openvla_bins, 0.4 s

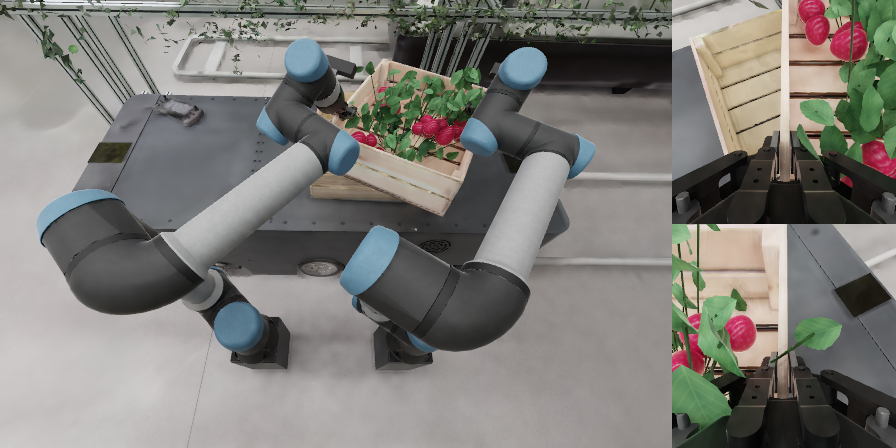R 419 -287 813, 23 2 97, 89 40 -22, 8. L 12 -311 808, 24 -2 97, 89 40 -22, 8. Camera 832, 2 -51 -86

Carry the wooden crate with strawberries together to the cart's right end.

143 129 128 128 130 130 0 143 125 130 128 131 131 0
